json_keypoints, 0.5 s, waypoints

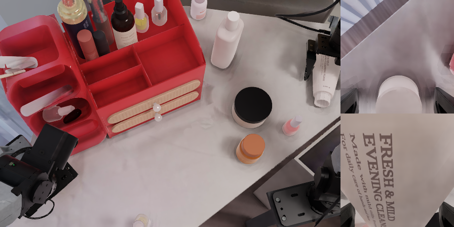R 251 -409 22, -38 22 -90, -50 -87 0, 84. L 166 241 17, 25 16 -96, 50 -87 -1, 74. Camera -39 24 829, 34 -8 -94, -23 -97 0
{"right": {"points": [296.9, -435.2, 129.5, 276.7, -364.3, 21.5, 225.3, -454.2, 21.8]}, "left": {"points": [136.0, 221.7, 131.6, 189.3, 199.8, 16.3, 142.5, 281.2, 17.5]}}

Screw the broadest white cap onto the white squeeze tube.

{"right": {"points": [296.9, -435.2, 129.5, 259.4, -394.5, 21.6, 242.5, -424.0, 21.7]}, "left": {"points": [135.5, 221.4, 130.0, 169.2, 231.2, 14.8, 159.2, 248.5, 15.1]}}
